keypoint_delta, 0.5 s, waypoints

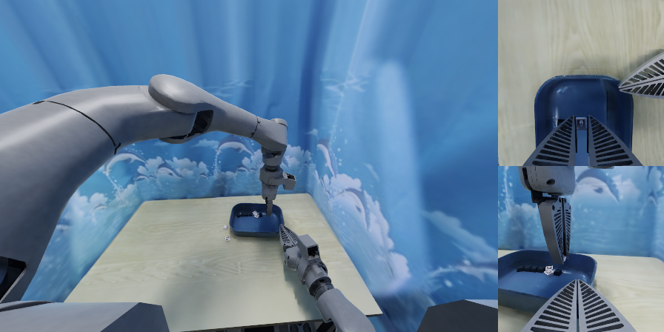R 134 540 391, -22 26 94, 97 0 23, 0. L 83 522 465, -1 100 0, -6 0 -100, 17. Base. Camera 602, -1 51 86, 100 1 0

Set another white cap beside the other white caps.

R500500500500500500500500500 L310498441496500503506500493 B500500500
